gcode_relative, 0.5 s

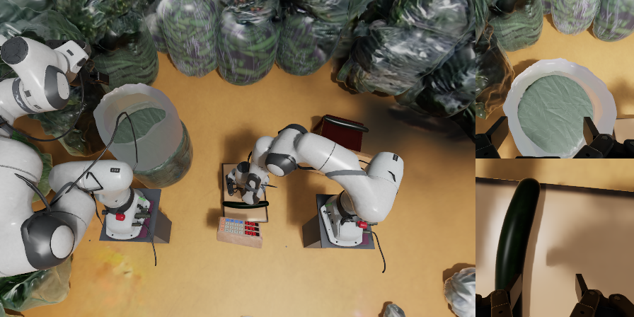R 188 -41 141, -7 -1 -100, 98 19 -7, 67. L 354 532 907, 50 -1 -87, 1 -100 2, 88. Camera -299 -1 1665, 43 0 -90, 3 -100 2

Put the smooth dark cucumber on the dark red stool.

T1 G91 G1 X-39.1 Y-8.8 Z-22.6 A-1.1 B4.9 C-5.3 S66.2
